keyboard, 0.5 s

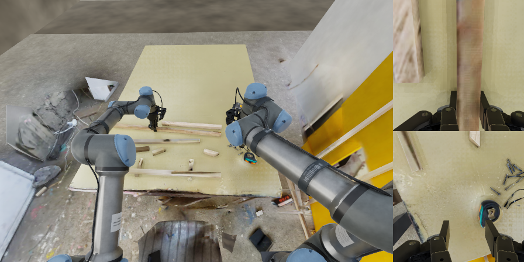R 205 735 546, 0 100 -1, 38 0 93, 43. L -305 972 850, 1 100 -6, -15 -6 -99, 25. Camera 951, -2 76 65, 100 3 0

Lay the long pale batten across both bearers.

R> x1 L> d7 r79 s24 x25
